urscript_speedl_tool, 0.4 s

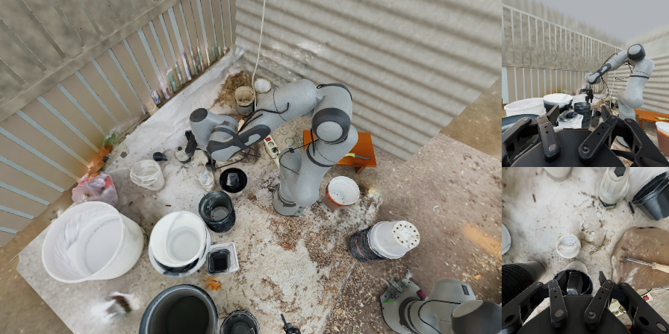R -167 1020 546, 5 100 -2, 19 1 98, 73. L 47 798 -80, -39 -10 92, 92 -1 39, 88. Camera 1224, 0 89 46, 100 0 0

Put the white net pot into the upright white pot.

speedl(in_tool([0.244, 0.089, -0.009, 0.03, -0.15, 0.46]), a=5) # right
rq_move(46) # right
speedl(in_tool([0.000, 0.000, 0.000, 0.00, 0.00, 0.00]), a=5) # left
rq_move(0) # left
